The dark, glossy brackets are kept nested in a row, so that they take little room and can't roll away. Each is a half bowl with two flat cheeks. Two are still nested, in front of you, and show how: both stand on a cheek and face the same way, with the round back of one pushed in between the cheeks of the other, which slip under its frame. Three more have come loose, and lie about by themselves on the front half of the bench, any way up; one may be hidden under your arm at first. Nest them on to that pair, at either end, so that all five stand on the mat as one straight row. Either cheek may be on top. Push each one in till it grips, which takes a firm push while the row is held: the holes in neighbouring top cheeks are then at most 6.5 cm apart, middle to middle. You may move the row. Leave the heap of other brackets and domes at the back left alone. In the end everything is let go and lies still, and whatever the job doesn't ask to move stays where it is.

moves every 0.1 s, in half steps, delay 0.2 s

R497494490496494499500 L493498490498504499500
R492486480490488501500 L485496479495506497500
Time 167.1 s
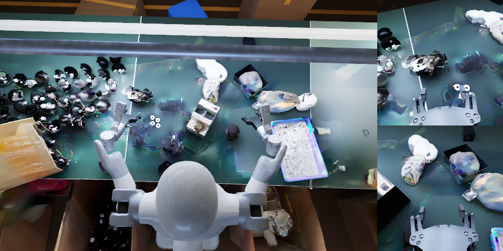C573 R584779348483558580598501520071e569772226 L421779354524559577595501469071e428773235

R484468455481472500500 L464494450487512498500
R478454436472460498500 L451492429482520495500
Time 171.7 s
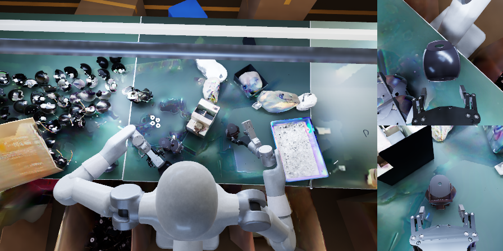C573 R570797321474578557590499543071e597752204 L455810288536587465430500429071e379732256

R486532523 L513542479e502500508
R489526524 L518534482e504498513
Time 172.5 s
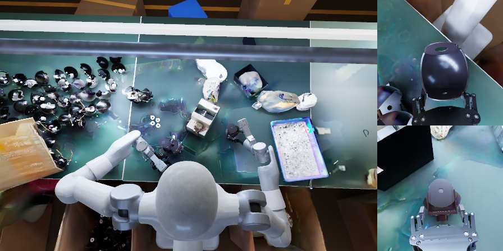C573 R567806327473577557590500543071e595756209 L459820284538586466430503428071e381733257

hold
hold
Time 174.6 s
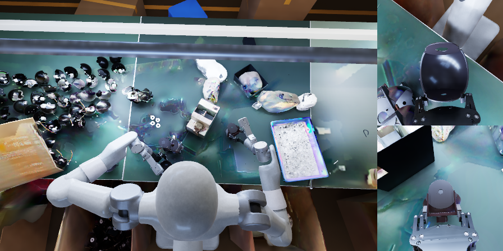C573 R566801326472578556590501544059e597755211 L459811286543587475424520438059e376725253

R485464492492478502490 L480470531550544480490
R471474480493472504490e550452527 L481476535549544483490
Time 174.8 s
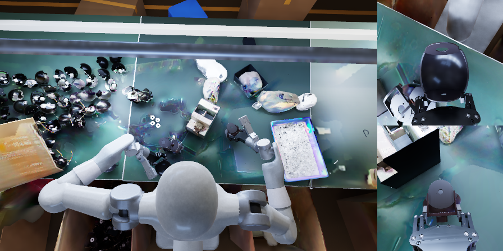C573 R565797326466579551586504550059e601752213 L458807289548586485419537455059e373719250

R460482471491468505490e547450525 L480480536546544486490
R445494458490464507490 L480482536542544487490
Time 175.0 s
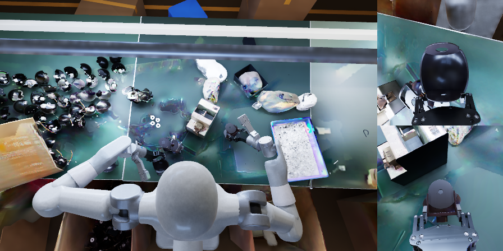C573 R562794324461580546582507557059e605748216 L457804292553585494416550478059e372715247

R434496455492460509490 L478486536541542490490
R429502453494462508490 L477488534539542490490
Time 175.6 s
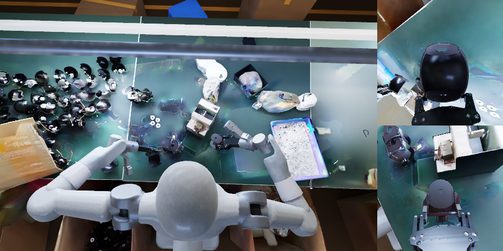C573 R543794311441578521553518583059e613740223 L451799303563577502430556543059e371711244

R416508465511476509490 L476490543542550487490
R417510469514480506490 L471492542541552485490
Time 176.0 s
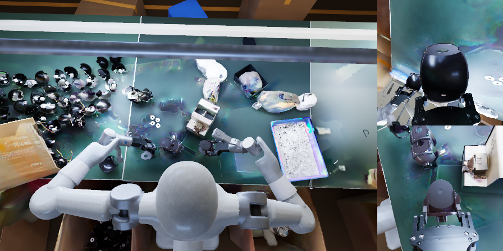C573 R527796304435574515537514592059e611744225 L446797310572570500458543580059e372714247

R443514492513490502490 L472498546539552478490
R454516501513492502490 L492510536537548476490
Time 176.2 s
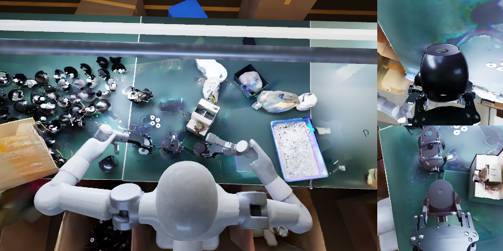C573 R520798301433573515531509595059e609746225 L443796314576565495479532592059e373718250

R459516504511494503490 L511518528533542477490
R469518507506498500490 L524522511525534480490
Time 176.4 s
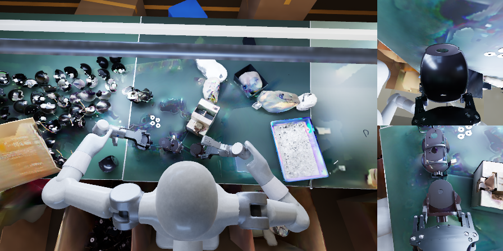C573 R514800301432571517527504596059e607749225 L441796318580558487505516599059e377724256

R473516506504498501490 L528522502519528481490e525504555
R483510505 L522518497509516489490
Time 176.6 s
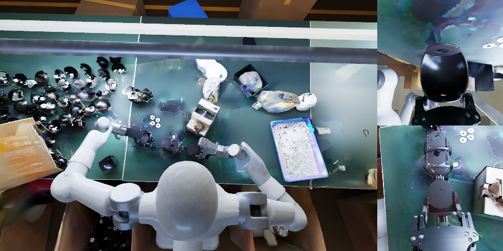C573 R511802301432571518527502596059e605750226 L443798319582554482516508598059e379728260

R489504504 L515516502504506499490
R495502504 L511506503
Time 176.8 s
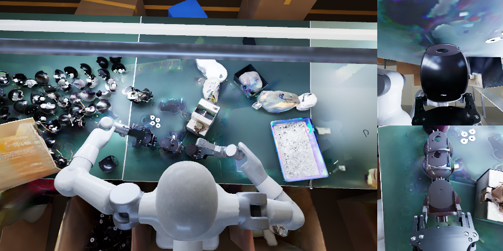C573 R509803302432571518526500597059e604752227 L446800319584550478525501597059e382728265

R497500503 L506500500e500492506
L502498501e500490506
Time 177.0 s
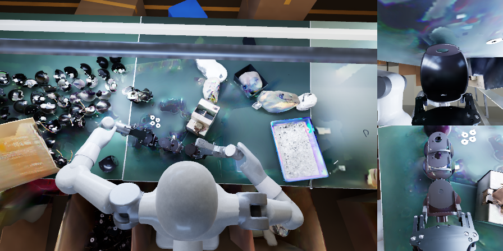C573 R508804302432571518526500597059e603753227 L447802319583550477526501597059e382728266

hold
L499498504
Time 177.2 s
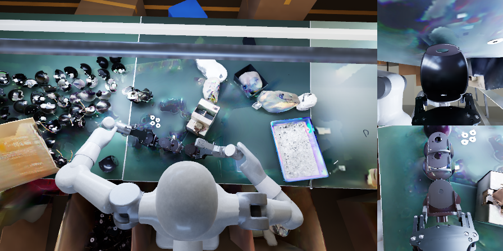C573 R508804302432571518526500597059e603753227 L447802318583550477526501596059e382728267

hold
hold
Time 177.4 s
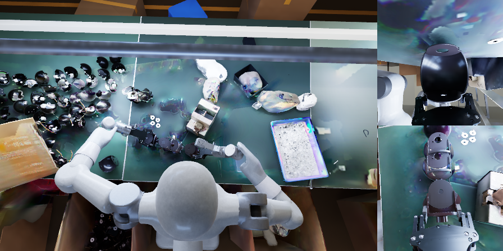C573 R508804302431571518526500597059e603753227 L447802319583550477527500596059e382727267

hold
hold
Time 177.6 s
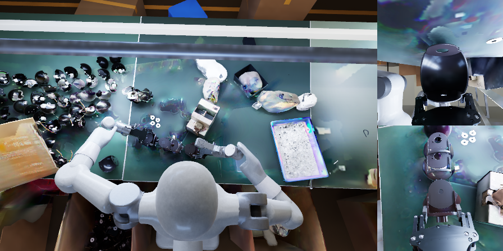C573 R508804302431571518526500597059e603753227 L447802319583550477526500596059e382727267

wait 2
R496502501 L506502500499500504490
R490504503498502499490 L512506498499500509490
R480508504497502497490 L521508494498502513490
R471506507497502497490 L525510492499502517490e495470512
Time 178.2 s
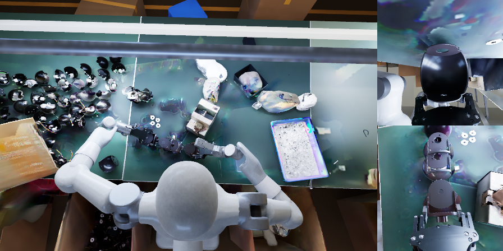C573 R507804302432571518526500597059e603753228 L448802319582552477526501597059e382727267

R469502507 L529506491500502513490e496468516
R471498509 L526500490499502509490
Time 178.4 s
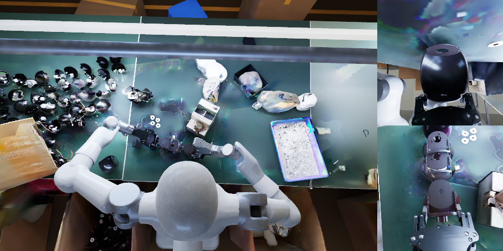C573 R505805303433572518527501596059e601755229 L450804319580556477526503597059e382726268

R473498508503500503490 L526500490
R476498510 L524500490499500496490
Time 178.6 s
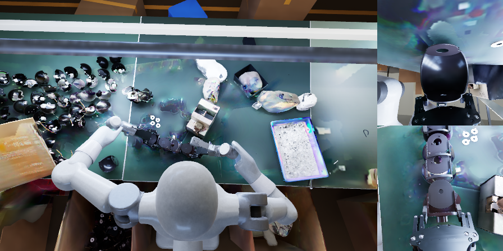C573 R502806303433572518527502596059e599757231 L453804318577559476526504596059e382723269

R477498507502500506490 L517500493496500489490
R477498507 L512502492495502483490e513500521
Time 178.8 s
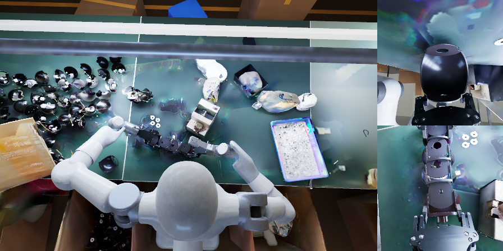C573 R500805304433572518528501596059e597758232 L455804317577559476526505596059e382723270

R480498504 L511504495496502487490e511494524
R484498503 L513504496498500494490
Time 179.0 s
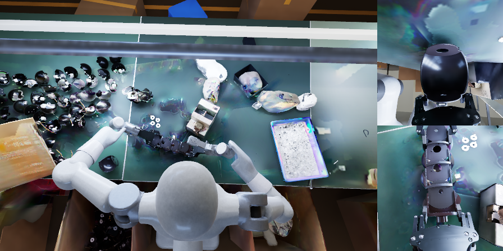C573 R498805305432571519528501596059e596759232 L457804316580555476526505596059e383723271

R489498504 L517500495
R493498504 L513500494
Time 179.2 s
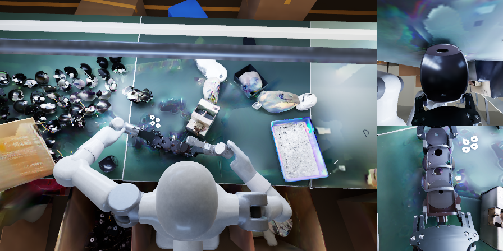C573 R496805305431570519528501596059e595760233 L458804316582551475526505596059e384723273

R496498501 L508500493
R496498501 L508500493e503494510
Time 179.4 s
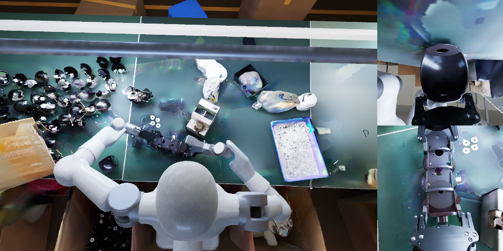C573 R495805305431570519528501596059e594760233 L459804317582551475526504596059e384723273

R496498501 L508500493e503494510
L508500493
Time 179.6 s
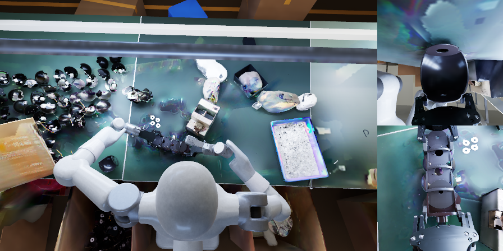C573 R495805305432570519528501596059e594760233 L459804316583551476526504597059e384723273

L508498493
L508498493
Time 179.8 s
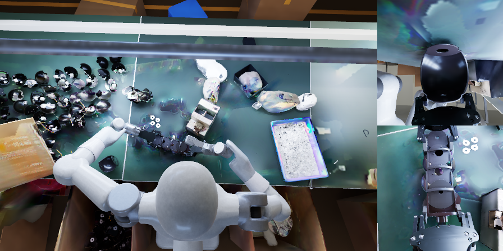C573 R495805305432570519528501596059e594760233 L459804316583551476526505597059e384722273

L508500493
L508500493
L508500493499502498514
L506500494499502498513
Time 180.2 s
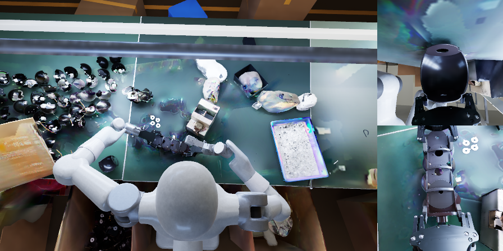C573 R495805305432570519528501596059e594760233 L459804316582551476526504597059e384722274

L506500494499502498511
L503500495
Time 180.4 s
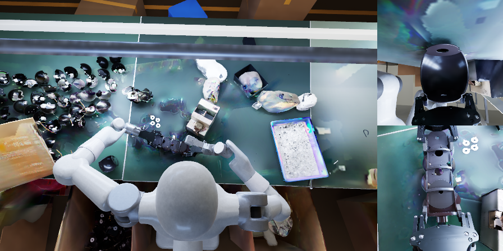C573 R495805306431570519528501596059e594760233 L459804316583551475526504596064e384722274

L503500497
hold
